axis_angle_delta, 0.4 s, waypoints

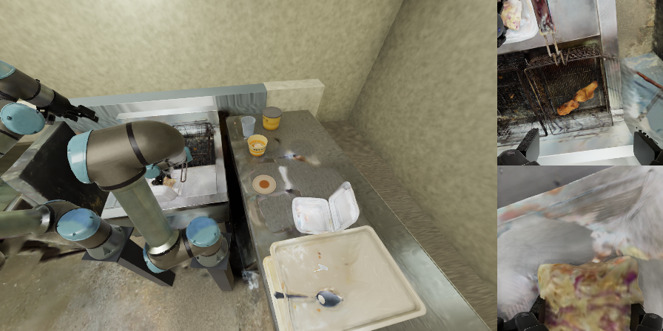R 348 93 13, 0 0 -100, -98 18 0, 74. L 372 311 434, 50 1 -87, -2 100 0, 87. Camera -270 -431 898, 67 4 -74, 6 -100 0

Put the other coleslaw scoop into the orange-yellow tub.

right position: 0.5 -0.6 14.3; rotation: 0.01 -0.03 -1.00 1.7; gripper: 3.3
